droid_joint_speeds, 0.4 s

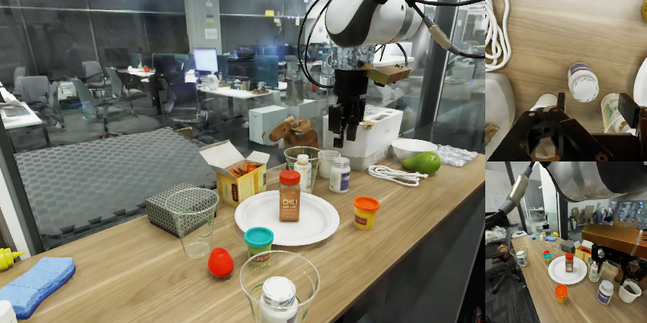R joints -17 26 -6 -104 3 130 -25, 598 -251 133, 0 0 -100, 1 100 0, 60. Camera 298 433 368, 64 -68 -37, -74 -67 -4

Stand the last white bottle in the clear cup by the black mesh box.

[0.00, 0.07, 0.00, -0.01, 0.02, 0.08, -0.01, 0.29]
